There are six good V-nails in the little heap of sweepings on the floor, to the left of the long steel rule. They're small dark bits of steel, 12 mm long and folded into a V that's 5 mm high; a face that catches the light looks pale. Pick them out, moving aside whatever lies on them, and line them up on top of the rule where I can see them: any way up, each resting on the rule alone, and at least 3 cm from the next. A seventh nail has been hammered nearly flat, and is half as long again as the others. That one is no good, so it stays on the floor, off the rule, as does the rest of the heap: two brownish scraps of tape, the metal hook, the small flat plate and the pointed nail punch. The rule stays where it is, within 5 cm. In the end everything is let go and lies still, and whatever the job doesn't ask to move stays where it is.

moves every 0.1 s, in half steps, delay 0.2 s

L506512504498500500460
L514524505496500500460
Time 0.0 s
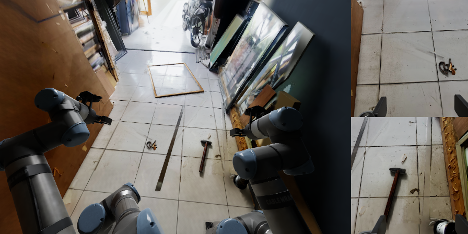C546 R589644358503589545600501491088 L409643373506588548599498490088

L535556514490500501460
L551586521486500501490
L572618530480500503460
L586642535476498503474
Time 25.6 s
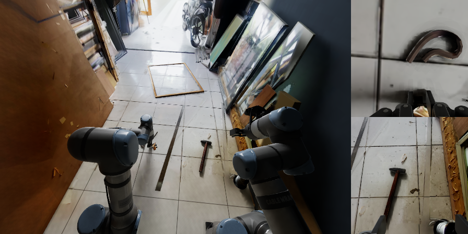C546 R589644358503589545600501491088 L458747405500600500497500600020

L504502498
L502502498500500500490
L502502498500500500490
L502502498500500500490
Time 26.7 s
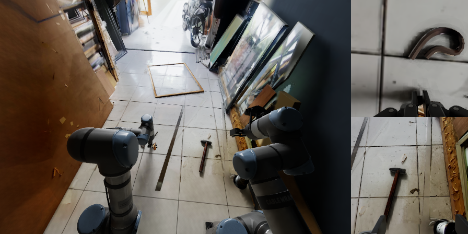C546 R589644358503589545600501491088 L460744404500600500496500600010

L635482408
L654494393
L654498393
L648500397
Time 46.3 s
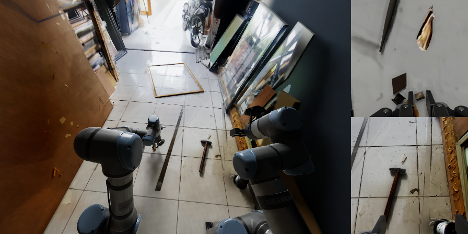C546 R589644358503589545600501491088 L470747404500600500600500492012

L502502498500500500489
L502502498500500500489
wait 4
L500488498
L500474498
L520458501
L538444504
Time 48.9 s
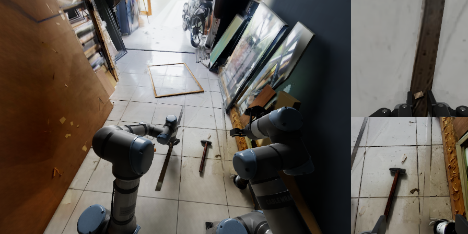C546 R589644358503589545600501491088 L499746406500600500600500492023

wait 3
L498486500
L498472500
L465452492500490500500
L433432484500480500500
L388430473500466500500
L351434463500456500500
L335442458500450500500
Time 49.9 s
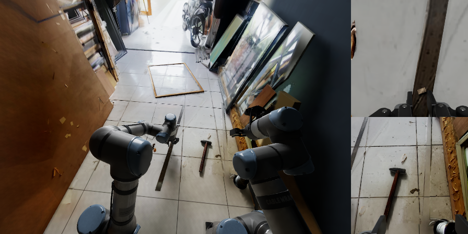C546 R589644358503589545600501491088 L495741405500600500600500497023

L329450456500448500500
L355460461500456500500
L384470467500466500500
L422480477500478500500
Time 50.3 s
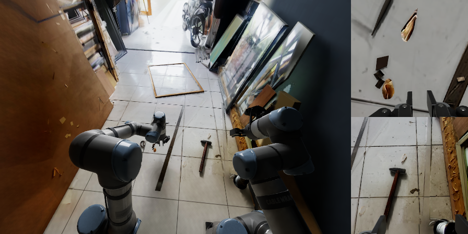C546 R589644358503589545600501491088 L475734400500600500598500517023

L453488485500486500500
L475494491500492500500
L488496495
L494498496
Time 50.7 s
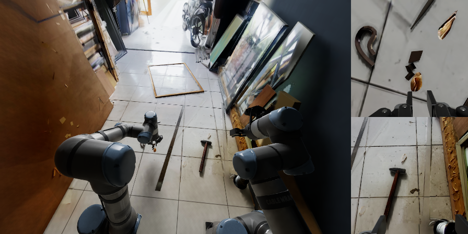C546 R589644358503589545600501491088 L467732398500600500596500526023

L496498498
hold
hold
hold
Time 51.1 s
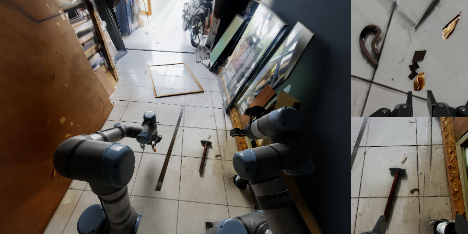C546 R589644358503589545600501491088 L466732397500600500596500527023

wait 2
L500504504500512500500
L500506508500522500500
L501514520500554500500
L502522530500582500500
L503530542500614500500
L503536550500636500500
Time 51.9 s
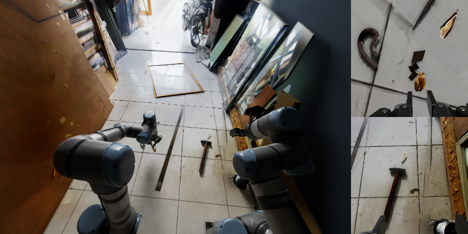C546 R589644358503589545600501491088 L466732398500600500599500514023

L501540552500646500500
L501540550500650500500
L500552540500614500500
L502564530500578500500
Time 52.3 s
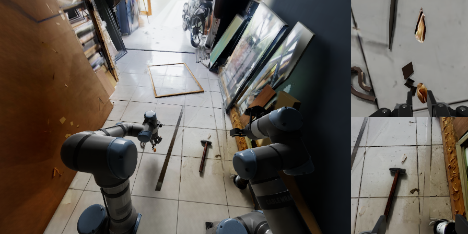C546 R589644358503589545600501491088 L466736404500600500591500459023

L501564520500544500500
L501560512500522500500
L494546500500510500500
L489534491
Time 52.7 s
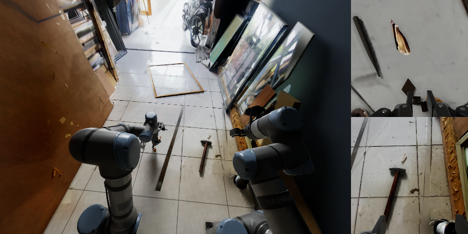C546 R589644358503589545600501491088 L466743407500600500574500433023

L489522491
L492512492
L496508494500500500478
L498504496500500500478
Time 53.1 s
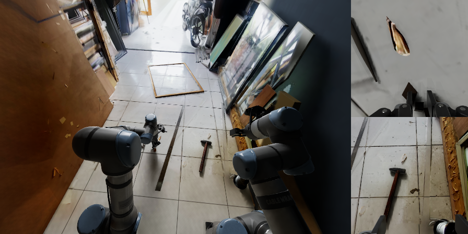C546 R589644358503589545600501491088 L465747407500600500573500431023

L498504498500500500478
hold
L500502498500500500490
L500502498500500500490
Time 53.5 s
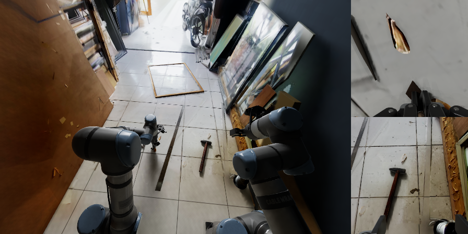C546 R589644358503589545600501491088 L465747406500600500573500431011

L500502498500500500490
hold
L500488498
L500472498
L518458505
L537444516
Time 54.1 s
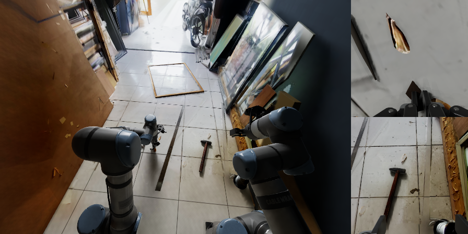C546 R589644358503589545600501491088 L465747406500600500573500431011

L582454533
L623470547
L656484559
L678498565
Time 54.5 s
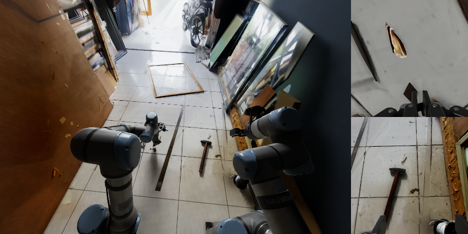C546 R589644358503589545600501491088 L469742408500600500573500431011

L680502565
L674506564
L639518548
L604530536
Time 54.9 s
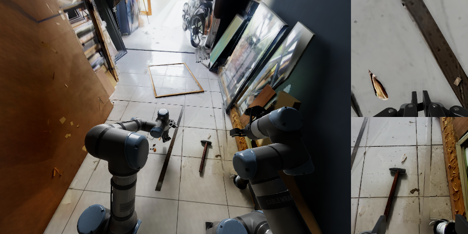C546 R589644358503589545600501491088 L488741415500600500573500431011

L565536522
L539536512
L520528507500500500514
L512520503500500500510
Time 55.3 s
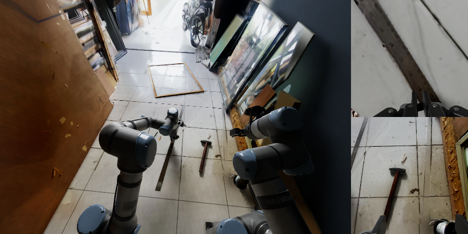C546 R589644358503589545600501491088 L502744420500600500573500431011

L506512504500500500510
L504506502500500500510
L504504502
L504502502
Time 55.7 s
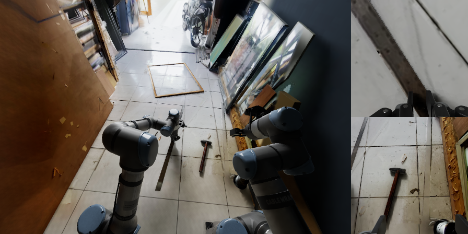C546 R589644358503589545600501491088 L503746420500600500573500432021

L504502502
hold
hold
hold
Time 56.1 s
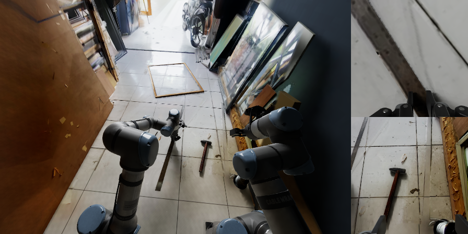C546 R589644358503589545600501491088 L504746421500600500573500432021

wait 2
L498482498
L496466498
L457454481500504500500
L420444465500508500500
L370452442500514500500
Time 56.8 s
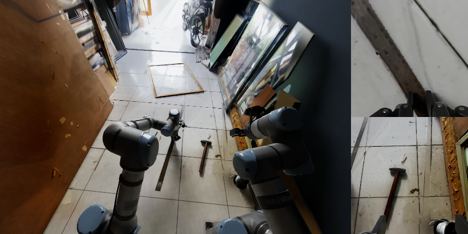C546 R589644358503589545600501491088 L503745420500600500573500431021

L335464424500518500500
L314472413500520500500
L302480408500522500500
L302484408500522500500
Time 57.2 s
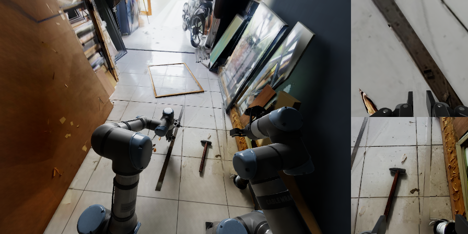C546 R589644358503589545600501491088 L488739414500600500569500427021

L306486410500520500500
L341488423500518500500
L372490438500514500500
L415494457500510500500
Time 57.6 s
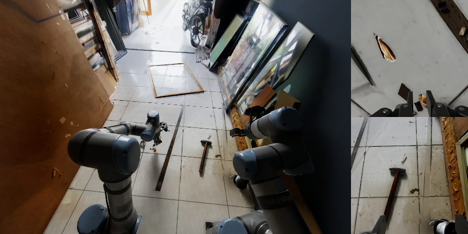C546 R589644358503589545600501491088 L465738403500600500562500421021

L448496473
L473498486
L486498493
L494498496
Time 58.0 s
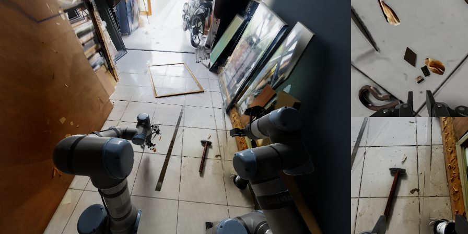C546 R589644358503589545600501491088 L455737398500600500559500419021

L496498498
hold
hold
hold
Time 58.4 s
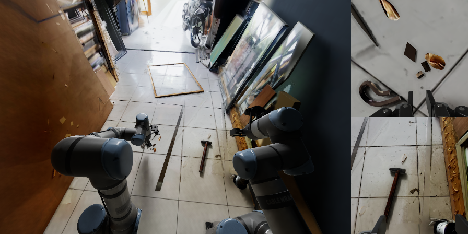C546 R589644358503589545600501491088 L454737398500600500558500419021

hold
L504502500500488500500
L506504500500476500500
L514510495500442500500
L520514493500414500500
L521526491500396500500
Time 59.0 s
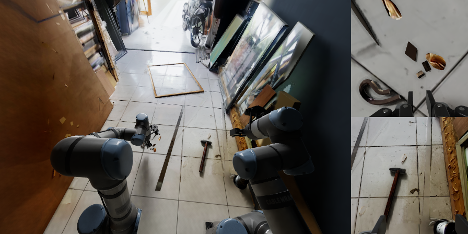C546 R589644358503589545600501491088 L454737398500600500564500423021

L523534489500390500500
L517548491500414500500
L512558493500442500500
L508556500500468500500
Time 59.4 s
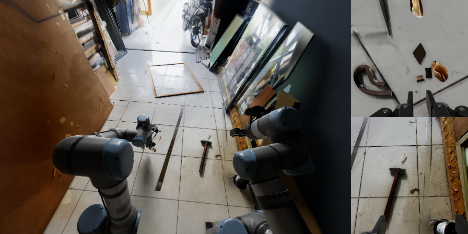C546 R589644358503589545600501491088 L457739397500600500590500455021

L506550504500484500500
L507536512500492500500
L509524517
L507516514
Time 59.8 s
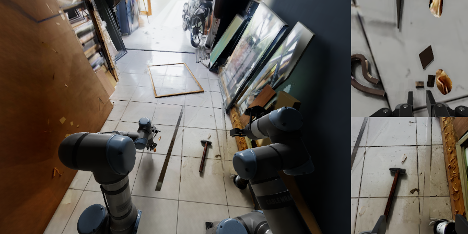C546 R589644358503589545600501491088 L457746397500600500595500468021

L507508514
L504506508498500500480
L502504506498502500480
L502502502498502500480
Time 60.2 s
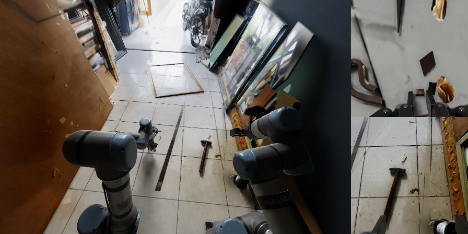C546 R589644358503589545600501491088 L458747399500600500595500469021

hold
L502502500500500500490
L502502500500500500490
L500502500500500500490
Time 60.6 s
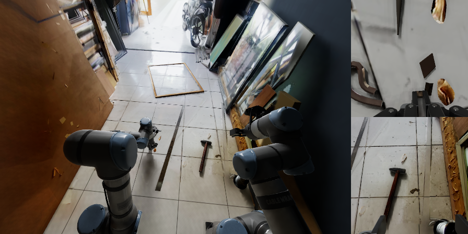C546 R589644358503589545600501491088 L458747399500600500595500469010

hold
L500486498
L500472498
L517456511
L536444524
L575454554
L611468575
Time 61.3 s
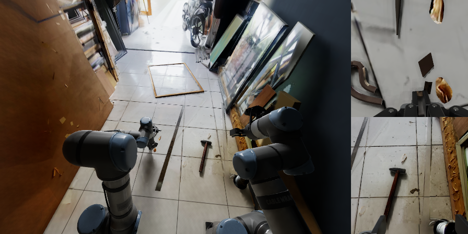C546 R589644358503589545600501491088 L459744399500600499595500468010

L640482598
L659494609
L671500616
L677502618
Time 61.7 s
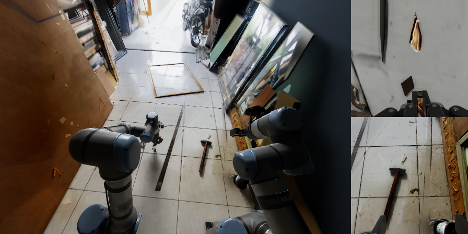C546 R589644358503589545600501491088 L470741407500600500595500468010

L671504614
L663504606
L627516584
L596528562
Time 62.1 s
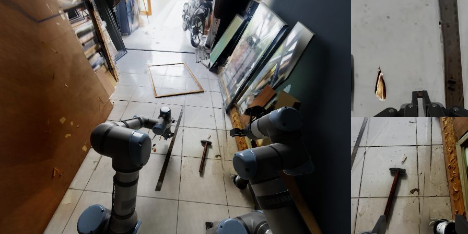C546 R589644358503589545600501491088 L493741423500600500595500468010

L560534538
L533536522
L517526511500500500514
L508518508500500500511
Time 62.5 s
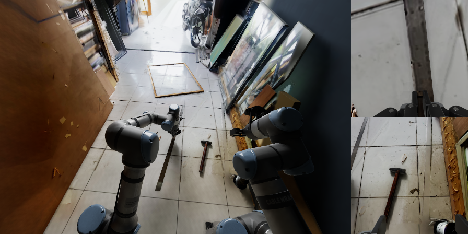C546 R589644358503589545600501491088 L504744430500600499595500468010

L504510504500500500511
L502504502502498500510
hold
hold
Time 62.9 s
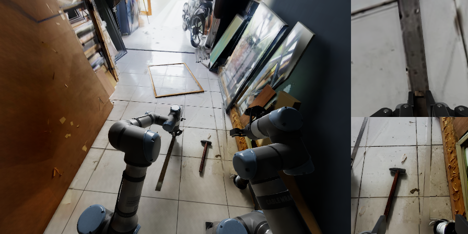C546 R589644358503589545600501491088 L505747431499600499595500468021

hold
hold
hold
hold
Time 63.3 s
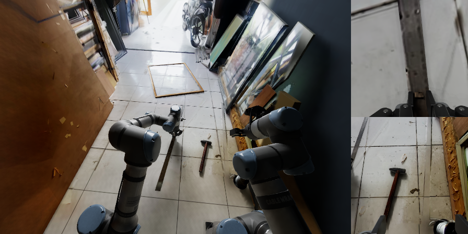C546 R589644358503589545600501491088 L505747431499600500595501469021

hold
hold
hold
hold
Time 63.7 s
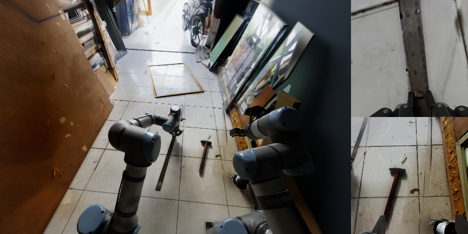C546 R589644358503589545600501491088 L505747431500600500595501469021

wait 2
L500486500
L500470502
L481432489500498498500
L462400476500494498500
L433372456500490498500
L412356437498486500500
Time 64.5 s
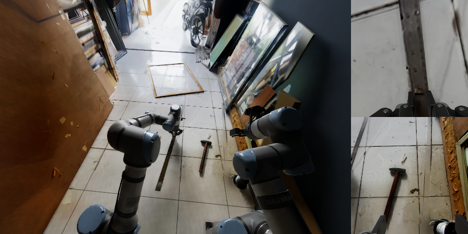C546 R589644358503589545600501491088 L504741430500600500595500469021

L395346426500482500500
L387342419500480500500
L383340415500480500500
L381340413500480500500
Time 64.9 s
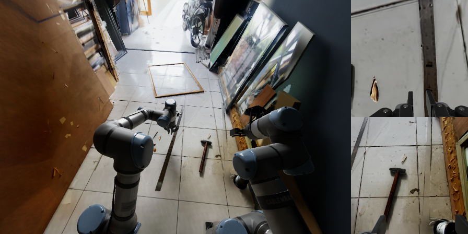C546 R589644358503589545600501491088 L494724423500600500597500475021

L379340413500480500500
L379340413500480500500
L383346415500480500500
L387352419500480500500
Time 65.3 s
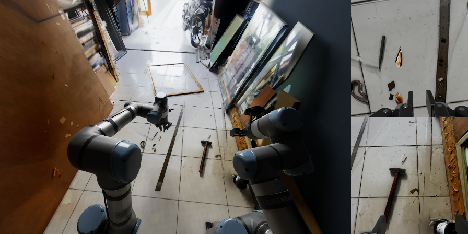C546 R589644358503589545600501491088 L479704413500600500599500483021

L408380433500484500500
L427404446498488500500
L452438465498492500500
L471464478
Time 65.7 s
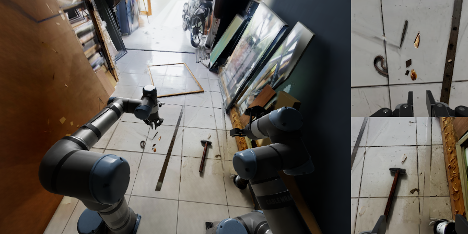C546 R589644358503589545600501491088 L467687404500600500600500490021

L483480489
L492490494
L496496498
hold
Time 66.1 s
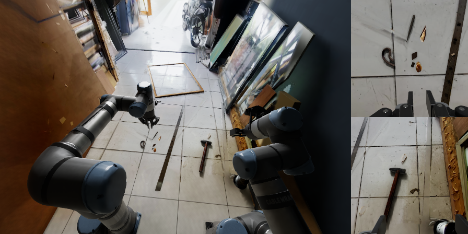C546 R589644358503589545600501491088 L463683401500600499600500492021

hold
hold
hold
hold
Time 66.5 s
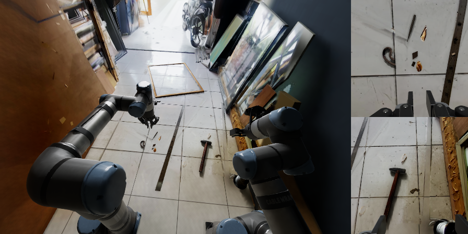C546 R589644358503589545600501491088 L463683401500600499600500492021

hold
hold
hold
hold
